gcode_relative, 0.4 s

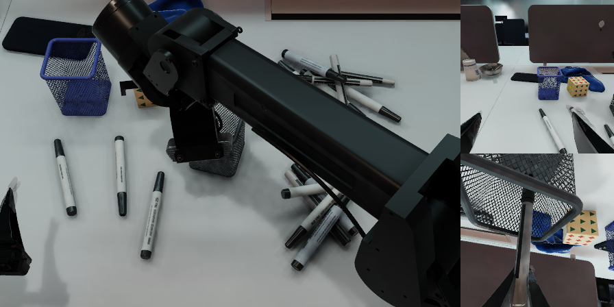R 440 41 142, 64 -10 -76, -2 99 -14, 12. L 247 291 160, 100 -3 -1, -3 -100 1, 88. Camera -24 -16 687, 53 3 -85, 1 -100 -2

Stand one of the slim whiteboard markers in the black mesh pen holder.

T1 G91 G1 X-0.1 Y-0.5 Z-11.5 A0.0 B0.0 C0.0 S0.0
